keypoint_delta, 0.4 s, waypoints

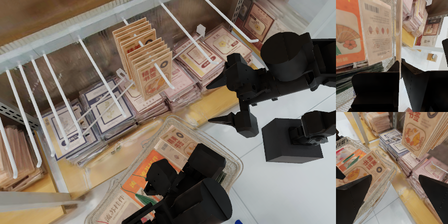R 104 428 210, -76 65 1, 2 1 100, 86. L 70 479 66, 39 69 61, 40 -72 56, 1. Camera 680, -1 92 40, 100 1 0

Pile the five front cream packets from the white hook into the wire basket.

R500500500500500496500500504 L503525506499504496502498500
